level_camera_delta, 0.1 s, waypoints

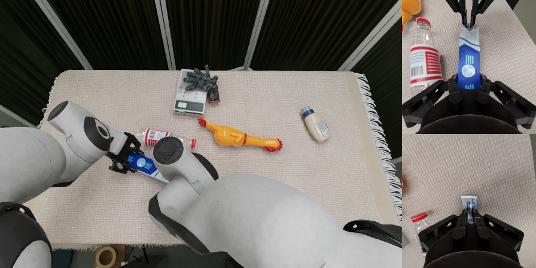R -67 807 160, 1 100 1, -39 1 -92, 12. L -231 811 221, 40 90 -17, -37 -1 -93, 52. Camera 849, 0 93 38, 100 0 0

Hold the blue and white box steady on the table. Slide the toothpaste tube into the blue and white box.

R489512503500501501499 L505495499499503498461
